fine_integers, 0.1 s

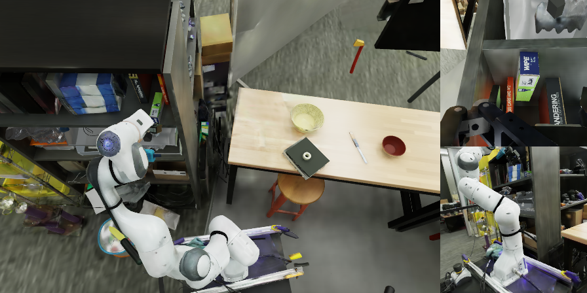R 438 279 615, 62 -17 -76, 25 97 -2, 87. Camera -170 107 1564, 44 -9 -89, -17 -98 1
43842,27884,61499,2995,24269,-1337,8700

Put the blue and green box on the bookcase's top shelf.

43323,28855,62681,2598,24326,-1025,8674
